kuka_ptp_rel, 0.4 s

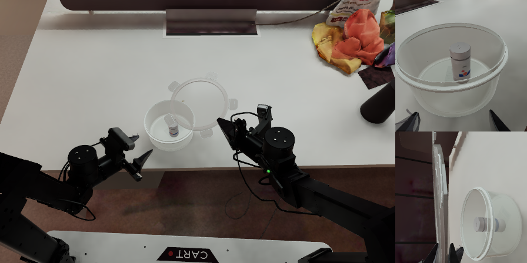R joints 28 82 30 39 -17 75, 351 -79 165, 71 67 -23, -4 -29 -96, 9. L joints -14 96 14 65 27 9, 322 144 68, 71 -65 -28, -68 -74 1, 61. Camera -35 -19 793, 50 0 -87, 4 -100 2

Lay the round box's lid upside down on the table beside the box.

R: PTP_REL {A1 -10.47, A2 -4.10, A3 -4.03, A4 -0.30, A5 -9.73, A6 -13.25}
R: GRIP(0.0)
L: PTP_REL {A1 6.61, A2 -0.78, A3 3.15, A4 -8.36, A5 10.05, A6 9.11}
L: GRIP(60.3)
